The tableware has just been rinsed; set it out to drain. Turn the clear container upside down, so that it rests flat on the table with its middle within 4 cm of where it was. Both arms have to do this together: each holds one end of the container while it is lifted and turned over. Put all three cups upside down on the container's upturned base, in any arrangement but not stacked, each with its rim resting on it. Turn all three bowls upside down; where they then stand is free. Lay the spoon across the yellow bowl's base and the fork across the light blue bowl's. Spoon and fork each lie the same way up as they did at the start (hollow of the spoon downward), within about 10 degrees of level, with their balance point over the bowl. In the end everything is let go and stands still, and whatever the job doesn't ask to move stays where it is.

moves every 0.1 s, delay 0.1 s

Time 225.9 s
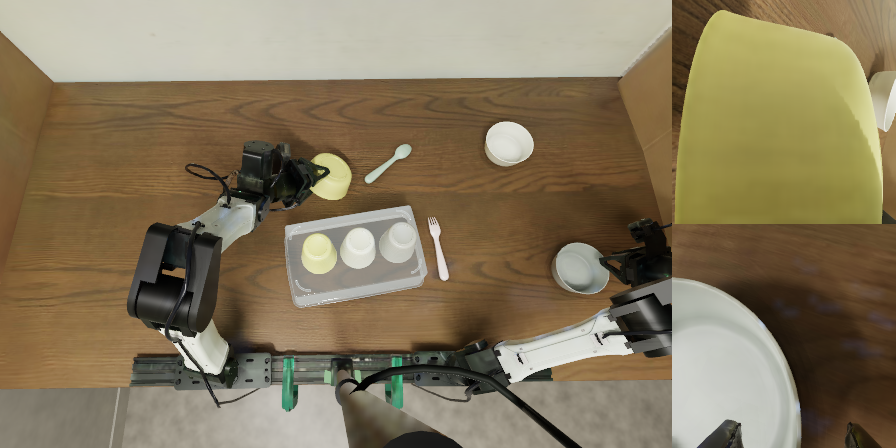C571 R653716301467586540592518536035 L493705345573553544545415528046

R496523499 L500530495497499502490
R498512500 L499520498
R499505501 L499513499
R499501501499500500464 L497512498498499501534
R499501501499500500464 L495513497497499501534
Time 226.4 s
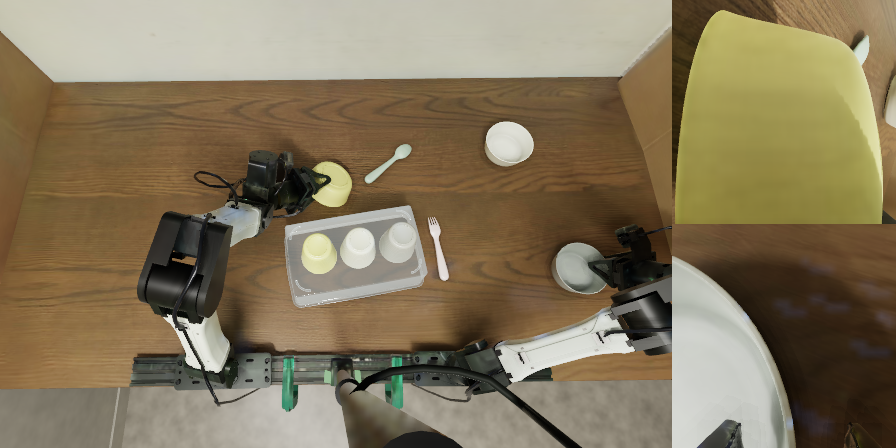C571 R652721300466585540591520535012 L493711345573553544545415528053

R499501501499500500489 L492515495496499501526
R500501501499500500494 L489512496
R500501501499500500494 L487510497
R500501501499500500494 L484511497
L484511497
